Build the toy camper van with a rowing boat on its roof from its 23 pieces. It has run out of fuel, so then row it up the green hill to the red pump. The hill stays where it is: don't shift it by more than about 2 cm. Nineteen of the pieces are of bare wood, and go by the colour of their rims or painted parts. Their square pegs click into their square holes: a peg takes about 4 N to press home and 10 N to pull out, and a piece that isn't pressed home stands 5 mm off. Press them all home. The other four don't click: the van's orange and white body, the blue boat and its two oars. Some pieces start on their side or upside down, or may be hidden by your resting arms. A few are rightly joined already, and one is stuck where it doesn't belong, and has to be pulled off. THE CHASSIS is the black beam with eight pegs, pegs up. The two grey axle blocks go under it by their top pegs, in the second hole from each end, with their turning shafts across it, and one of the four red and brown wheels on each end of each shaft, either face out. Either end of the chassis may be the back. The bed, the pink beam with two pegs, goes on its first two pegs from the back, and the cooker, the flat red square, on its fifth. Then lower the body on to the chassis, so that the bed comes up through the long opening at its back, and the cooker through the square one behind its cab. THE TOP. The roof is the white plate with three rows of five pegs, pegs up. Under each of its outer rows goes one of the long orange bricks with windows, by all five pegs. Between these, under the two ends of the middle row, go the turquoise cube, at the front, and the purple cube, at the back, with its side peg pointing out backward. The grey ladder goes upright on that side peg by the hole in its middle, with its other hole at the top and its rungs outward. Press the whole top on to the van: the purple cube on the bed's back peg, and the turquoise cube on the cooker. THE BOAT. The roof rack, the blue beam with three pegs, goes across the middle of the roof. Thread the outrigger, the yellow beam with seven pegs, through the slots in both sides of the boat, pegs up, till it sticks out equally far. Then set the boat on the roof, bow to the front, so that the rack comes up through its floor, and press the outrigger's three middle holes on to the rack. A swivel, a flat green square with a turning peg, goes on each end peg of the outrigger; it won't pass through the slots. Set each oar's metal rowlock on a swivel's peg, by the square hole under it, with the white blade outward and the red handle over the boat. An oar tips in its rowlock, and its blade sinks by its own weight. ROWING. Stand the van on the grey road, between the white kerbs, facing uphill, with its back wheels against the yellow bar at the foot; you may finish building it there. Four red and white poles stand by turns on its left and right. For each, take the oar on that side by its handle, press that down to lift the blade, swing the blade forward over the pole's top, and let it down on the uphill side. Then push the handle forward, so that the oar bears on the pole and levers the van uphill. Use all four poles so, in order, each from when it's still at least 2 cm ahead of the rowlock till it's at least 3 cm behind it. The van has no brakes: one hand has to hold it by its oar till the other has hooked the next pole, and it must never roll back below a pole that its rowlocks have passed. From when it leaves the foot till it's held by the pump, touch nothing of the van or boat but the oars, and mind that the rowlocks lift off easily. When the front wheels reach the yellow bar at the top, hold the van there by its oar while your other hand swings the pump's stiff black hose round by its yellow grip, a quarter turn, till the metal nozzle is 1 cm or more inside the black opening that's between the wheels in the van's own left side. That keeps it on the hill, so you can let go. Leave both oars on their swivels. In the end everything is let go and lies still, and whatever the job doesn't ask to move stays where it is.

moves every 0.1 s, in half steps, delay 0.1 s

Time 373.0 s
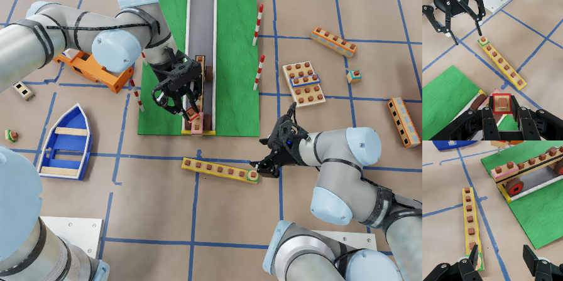C568 R531708325445580525542501591071 L487690345532587462423500436031

R549492515497512492500 L505494521501518502490
R551492513497512492500 L505492521501518502490
R546494514497510495500 L504494519501516502490
R548494513497510495500 L504494519501516502490
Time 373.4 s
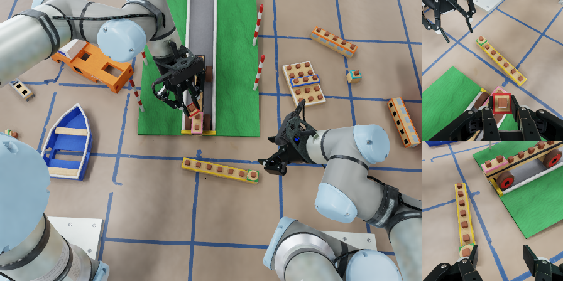C568 R537707327449582526546500589071 L487689347529587460418500442031

R546494514497510495500 L504494519501516502490
R548494513497510495500 L505496521501518502490
R548494513497512492500 L503496522501518502490
R549494515497512492500 L504496524501518502490
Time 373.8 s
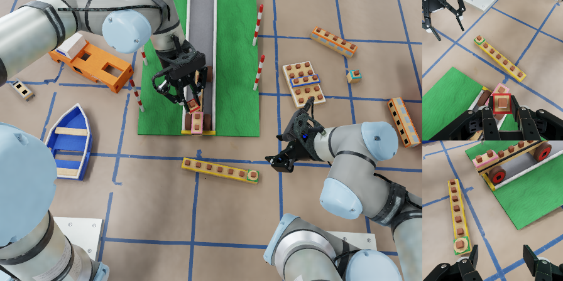C568 R542707328452584527550501587071 L488688350525588459415500448031

R549494515497512492500 L504496524501518502490
R551494513495512493500 L504496524501518502490
R548494513497510495500 L505496521501516502490
R548494513497510495500 L504496519501516502490
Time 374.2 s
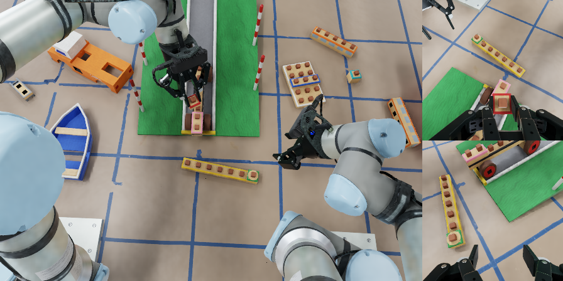C568 R548706330456585528554500584071 L488687353522588458411500454031

R546494514497512495500 L505498521501516502490
R548494513497512495500 L505498521501516502490
R549494515495512493500 L505500521501518502490
R549496515495512493500 L504500524503518501490
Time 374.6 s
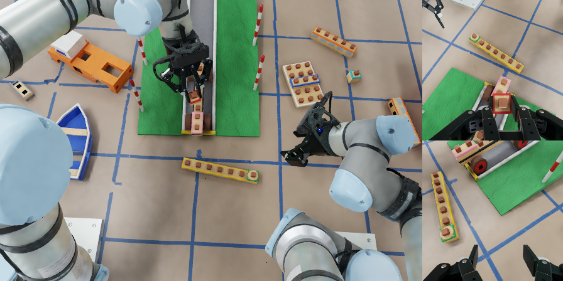C568 R553705331459587529558500582071 L488686355518589457408500460031

R549496515495512493500 L504500524503518501490
R549496515495512493500 L504500524503518501490
R546496514495512493500 L505500521500516500490
R548496513497512495500 L505502521500516500490
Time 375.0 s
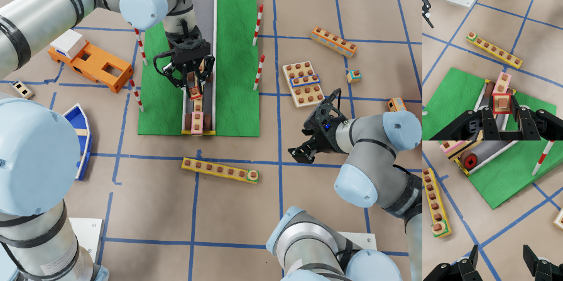C568 R559705333463588529562500579071 L489686358515589457406500467031

R548496513497512495500 L505504521500516500490
R548496513495512496500 L504504524501516502490
R549496515494512495500 L504506524501518502490
R549496515494512495500 L504506524501518502490
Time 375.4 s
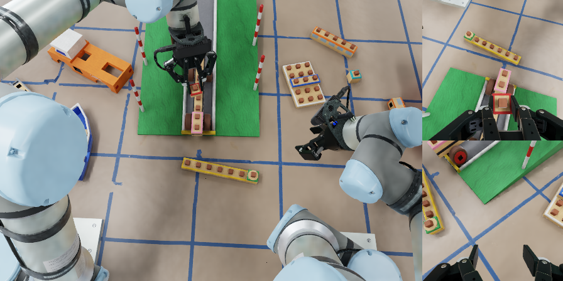C568 R565705334466590529565500576071 L489686361512589457404500473031

R551496513494512495500 L504508524503518501490
R551496513495512493500 L504508524503518501490
R548496513495512493500 L504508524503516501490
R548496513495512493500 L505510521501516502490
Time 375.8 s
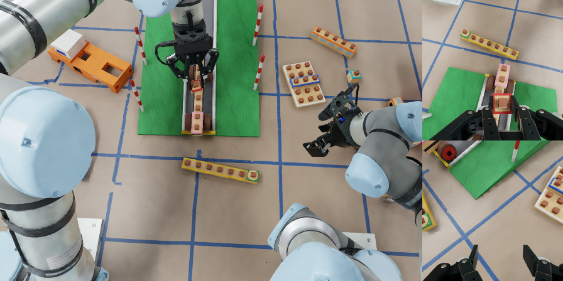C568 R570704336470591528569500572071 L489686364509590457402500480031

R546496514494512495500 L505512521501516502490
R549496515495512496500 L505516521500516500490
R549496515495512496500 L505518521500516500490
R549496515495512496500 L505520521502516499490
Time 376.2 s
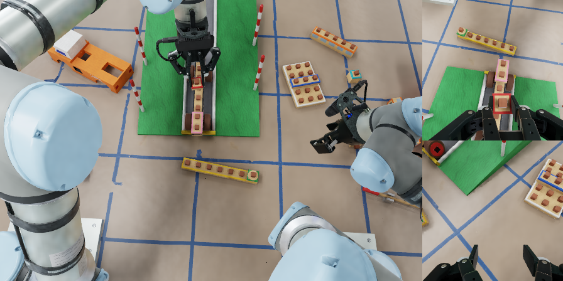C568 R576704337473592528572500569071 L490687367505590457401500487031

R551498513494512495500 L504520519503516501490
R551498513494512495500 L504520519503516501490
R548498513494512495500 L504520519503516501490
R548498513494512495500 L504522517500514500490
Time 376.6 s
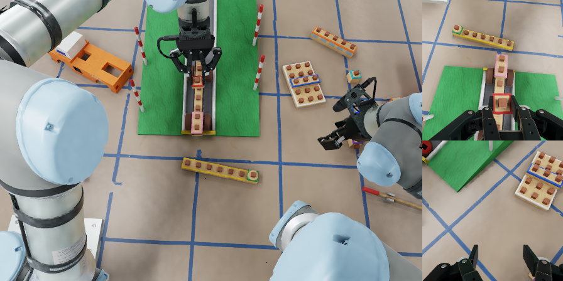C568 R582704339476594527576501565071 L490689369503591458400500493031

R546498514495512496500 L503524515500512500490
R549498515495512496500 L504526512500510500490
R549498515495512496500 L502526510500508500490
R549496515494512495500 L501526509500508500490
